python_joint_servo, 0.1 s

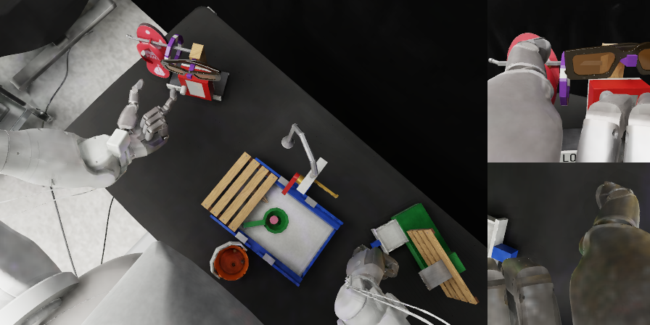R joints 105 -40 -59 99 -131 16 -22, 430 -271 49, 30 -59 -74, -75 -63 20, 91, tips -58 -48 198, -55 -154 196, -19 -80 96, 0 -82 92, 20 -87 81. L joints 15 -84 27 110 82 41 19, 378 413 196, 84 31 44, 54 -56 -63, 70, tips -52 62 200, -51 143 200, -17 78 100, 1 80 93, 21 83 84. Camera 261 25 998, 15 14 -98, 68 -73 0
right.servo_j([1.839, -0.705, -1.029, 1.732, -2.288, 0.277, -0.386])
right.gripper.move(0.091)
right.move_thumb(-0.058, -0.048, 0.198)
right.move_index(-0.055, -0.154, 0.196)
right.move_middle(-0.019, -0.080, 0.096)
right.move_ring(0.000, -0.082, 0.092)
right.move_little(0.020, -0.087, 0.081)
left.servo_j([0.257, -1.461, 0.466, 1.916, 1.428, 0.707, 0.330])
left.gripper.move(0.070)
left.move_thumb(-0.052, 0.062, 0.200)
left.move_index(-0.051, 0.143, 0.200)
left.move_middle(-0.017, 0.078, 0.100)
left.move_ring(0.001, 0.080, 0.093)
left.move_little(0.021, 0.083, 0.084)

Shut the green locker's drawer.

right.servo_j([1.819, -0.688, -1.022, 1.687, -2.288, 0.254, -0.372])
right.gripper.move(0.094)
right.move_index(-0.055, -0.154, 0.197)
left.gripper.move(0.071)
left.move_thumb(-0.052, 0.063, 0.200)
